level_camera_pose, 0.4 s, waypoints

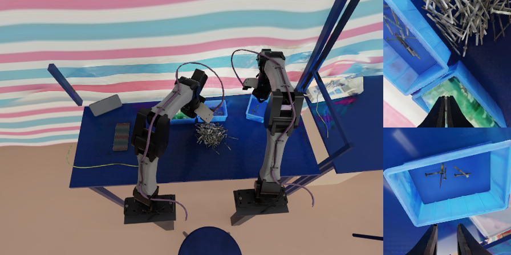R 304 857 613, 13 99 -3, 53 -4 85, 17. L -5 864 551, 9 98 19, -58 20 -79, 2. Camera 973, -2 88 48, 100 2 0
R576714403513599497553496585017 L499716388509598519442520421002

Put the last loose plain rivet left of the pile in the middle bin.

R576714403513599496553496585019 L513719396523596516464524410000
